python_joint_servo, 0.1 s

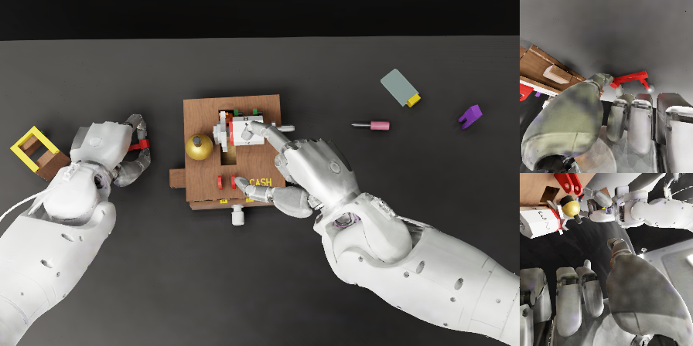R joints 56 -42 7 93 -88 -38 -7, 477 -12 186, 34 80 -49, -94 26 -23, 54, tips -55 -61 198, -51 -124 197, -23 -75 100, -5 -78 94, 15 -85 83. L joints 64 -31 0 51 -96 -12 -7, 572 167 11, 20 -31 -93, 97 17 15, 14, tips -39 86 192, -38 107 192, -17 77 102, 2 78 96, 21 80 84. Camera 260 -6 1026, 23 -3 -97, -11 -99 0
right.servo_j([0.982, -0.727, 0.115, 1.614, -1.544, -0.669, -0.123])
right.gripper.move(0.054)
right.move_thumb(-0.055, -0.061, 0.198)
right.move_index(-0.051, -0.124, 0.197)
right.move_middle(-0.023, -0.075, 0.100)
right.move_ring(-0.005, -0.078, 0.094)
right.move_little(0.015, -0.085, 0.083)
left.servo_j([1.112, -0.540, -0.004, 0.898, -1.670, -0.218, -0.124])
left.gripper.move(0.014)
left.move_thumb(-0.039, 0.086, 0.192)
left.move_index(-0.038, 0.107, 0.192)
left.move_middle(-0.017, 0.077, 0.102)
left.move_ring(0.002, 0.078, 0.096)
left.move_little(0.021, 0.080, 0.084)

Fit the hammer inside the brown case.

right.gripper.move(0.055)
left.servo_j([1.130, -0.576, -0.003, 0.968, -1.671, -0.196, -0.154])
left.gripper.move(0.000)
